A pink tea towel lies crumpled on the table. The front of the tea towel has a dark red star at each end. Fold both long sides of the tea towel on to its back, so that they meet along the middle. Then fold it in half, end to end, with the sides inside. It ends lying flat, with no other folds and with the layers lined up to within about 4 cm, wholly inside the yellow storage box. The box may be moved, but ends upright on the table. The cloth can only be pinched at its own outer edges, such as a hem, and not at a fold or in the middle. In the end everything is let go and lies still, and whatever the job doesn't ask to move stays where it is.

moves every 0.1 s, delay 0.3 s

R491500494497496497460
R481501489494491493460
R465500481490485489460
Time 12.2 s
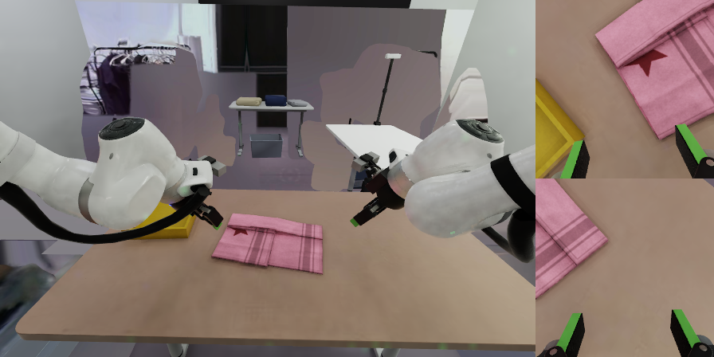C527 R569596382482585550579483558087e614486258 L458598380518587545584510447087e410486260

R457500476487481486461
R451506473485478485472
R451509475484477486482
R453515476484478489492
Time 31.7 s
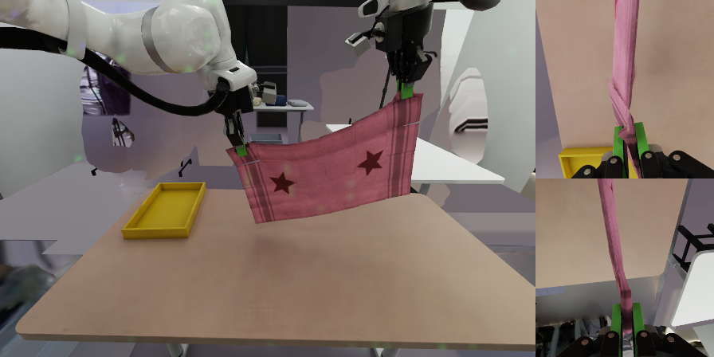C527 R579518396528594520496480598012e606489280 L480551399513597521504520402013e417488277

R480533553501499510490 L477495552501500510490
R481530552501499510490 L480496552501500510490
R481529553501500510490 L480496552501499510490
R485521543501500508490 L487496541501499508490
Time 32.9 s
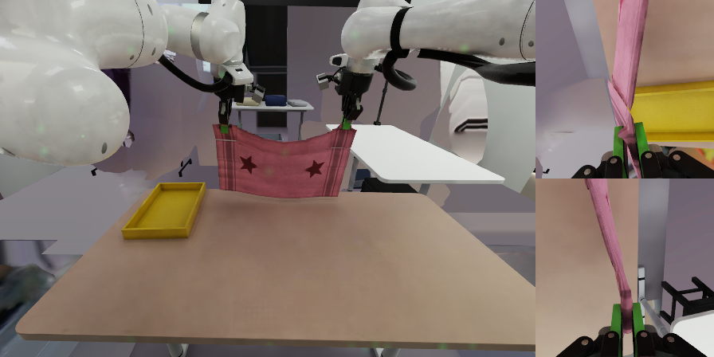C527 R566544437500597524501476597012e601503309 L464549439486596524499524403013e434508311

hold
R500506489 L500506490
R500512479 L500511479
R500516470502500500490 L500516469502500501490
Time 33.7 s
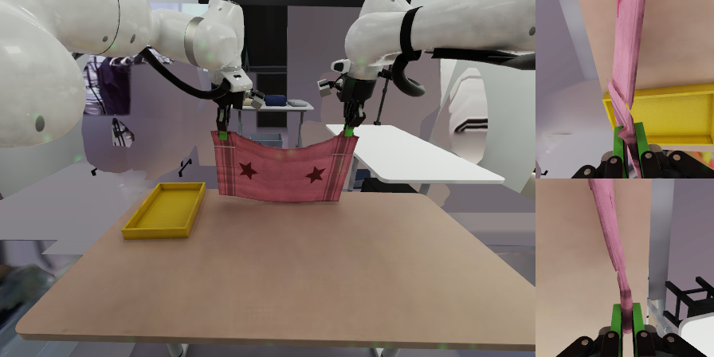C527 R566550425501597524501476597012e604495297 L464555428486596525498525403013e430498300

R500517467 L499517466
R500517467 L498516466
R500517467 L498517466
R500518467 L499517467
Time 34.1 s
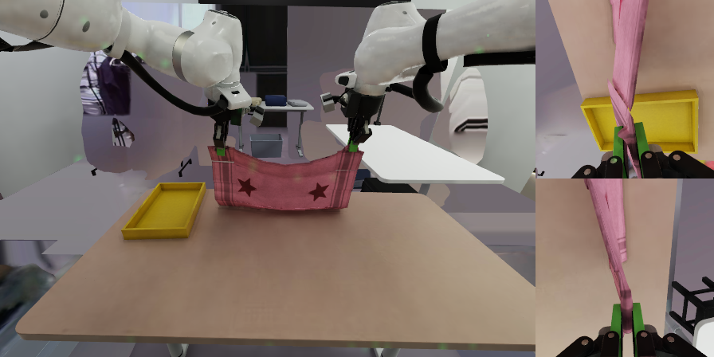C527 R565557411501597524501476597012e607490283 L464562414486596525499525403013e424491287

R500518467 L499518467
R500518468 L499517468
R500518468 L499518468
R499520469 L499519469
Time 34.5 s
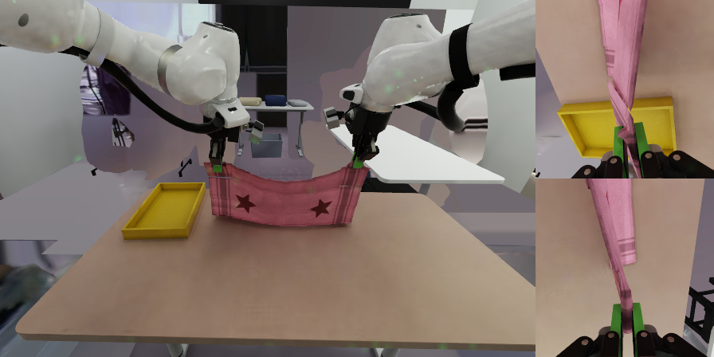C527 R565565397501597524501476597012e610487271 L463570399486596525499525403013e418488277

R499520469 L499521469
R500522470 L499521470
R500522471 L499522471
R499523471 L499522472
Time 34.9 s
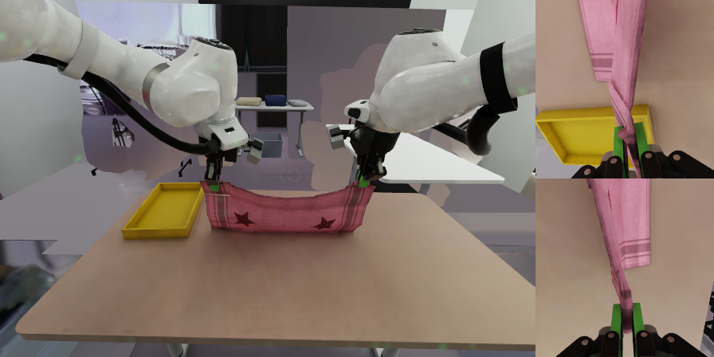C527 R565573383501597525501475597012e613486260 L463578385486596525499525403013e412486269

R499523471 L499523472
R499522471 L500522471
R499522472499500501490 L500522471499500500490
R499521473497500501490 L500521472497500500490
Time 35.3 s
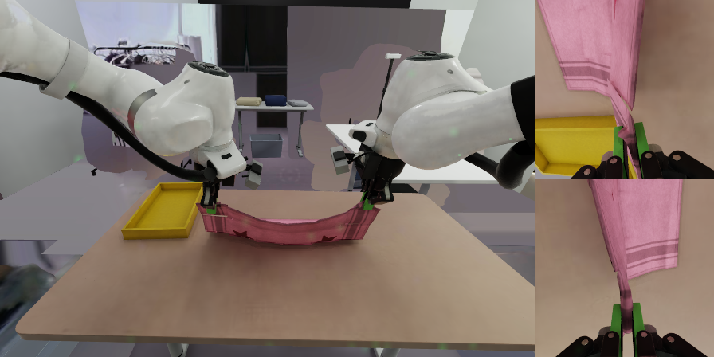C527 R565583370501597525501475597012e615487252 L463588373486596525499525403013e408486263

R499520474495500501490 L499521473495499500490
R499519475494500500490 L500520473494499499490
R498520473493500500490 L501520472494500499490
R498517478492500501490 L501517476492500500490
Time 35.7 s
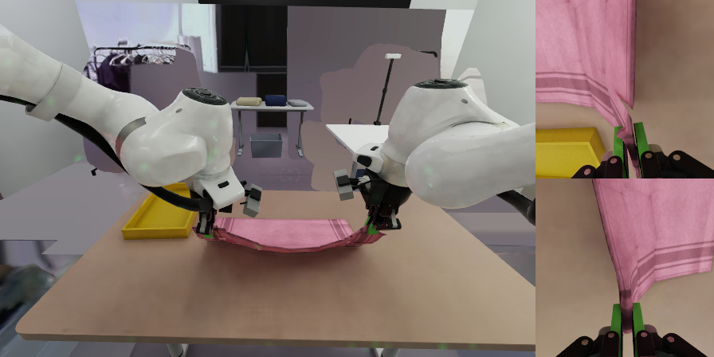C527 R565592358500598520501480598012e617487247 L463597361486597520499521402013e406486259

R499514482491500501490 L501515480490500500490
R500507495484499500490 L501507493483500500490
R498503505477499500490 L501502503478500500490
R496499520470500501490 L501498514470500500490
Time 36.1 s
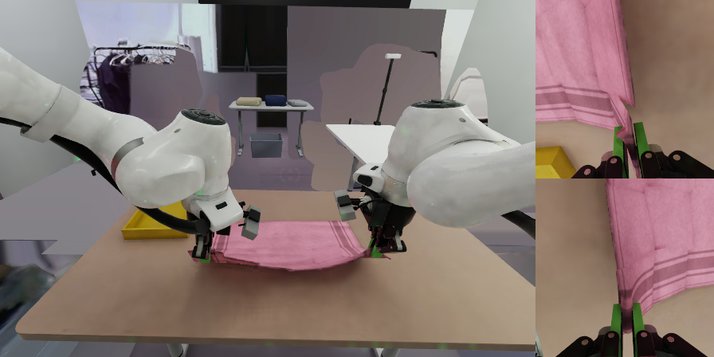C527 R565600348500600509502491600012e617487251 L462605350486599509499509400013e408486262

R497499526467500501490 L503498517467500500490
R497502528466500500490 L503501521466500500490
R497504528467500500490 L503502522467500500490
R496508524475499500490 L502506519474500500490
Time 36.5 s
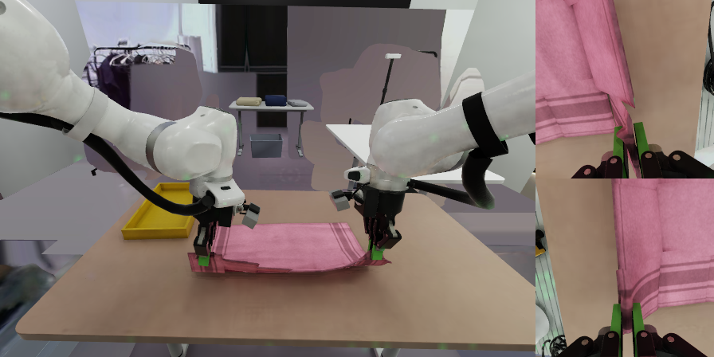C527 R566601352500595469501531595012e610489273 L462606352486594470499469405013e419490278

R497509522482499501490 L502507519482500500490
R498513517489500500490 L502512515489500500490
R498518516492500500490 L501517515492500500490
R499513510496500501490 L500513510496500500490
